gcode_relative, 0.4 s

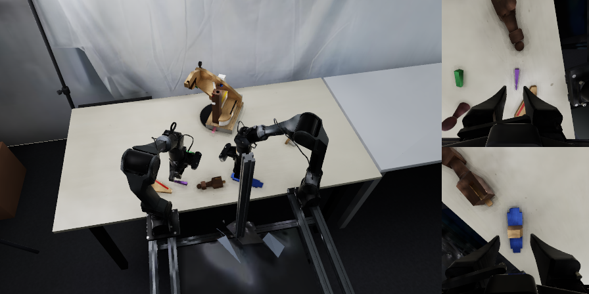R 149 -63 65, -3 -4 -100, 84 -54 0, 58. L 181 199 76, 1 1 -100, -91 41 -1, 29. Camera -560 166 1146, 62 -12 -78, -18 -98 0

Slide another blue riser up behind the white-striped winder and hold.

T1 G91 G1 X0.3 Y0.9 Z0.3 A0.0 B0.0 C0.0 S58.9
T2 G91 G1 X-0.8 Y0.0 Z-9.7 A0.0 B0.0 C0.0 S30.0
